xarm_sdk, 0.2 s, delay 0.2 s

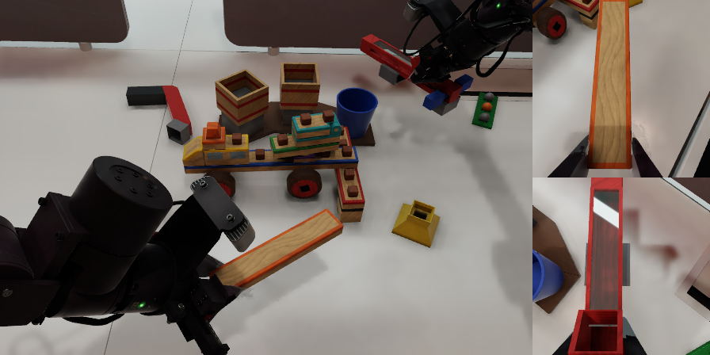R 549 -226 106, 43 32 -84, 61 -79 0, 24. L 164 75 112, 39 -58 -71, -83 -56 0, 31. Camera -74 40 533, 68 -2 -74, 0 -100 2
right.set_servo_cartesian([549.4, -225.8, 106.4, 179.8, -32.4, 37.5])
right.set_gripper_position(232)
left.set_servo_cartesian([164.3, 75.5, 112.2, 180.0, -44.4, -56.0])
left.set_gripper_position(301)

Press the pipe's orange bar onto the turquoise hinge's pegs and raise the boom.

right.set_servo_cartesian([501.2, -242.5, 123.1, 181.0, -31.2, 47.2])
right.set_gripper_position(0)
left.set_servo_cartesian([164.3, 75.5, 112.0, 180.0, -44.4, -56.1])
left.set_gripper_position(0)
